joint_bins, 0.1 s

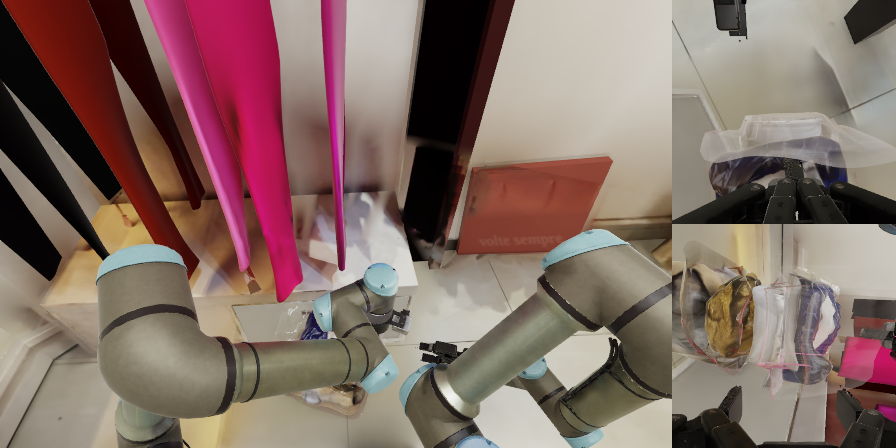R joints 21 -53 139 -106 -47 -81, 340 -306 -40, 39 89 -23, 1 24 97, 78. L joints 23 -69 108 -130 -90 -132, 340 -153 45, -1 1 -100, -91 40 1, 0. Camera -94 -54 987, 69 -1 -72, -5 -100 -3

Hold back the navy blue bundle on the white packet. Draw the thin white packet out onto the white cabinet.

129 143 133 111 130 130 208 128 130 128 126 128 126 0
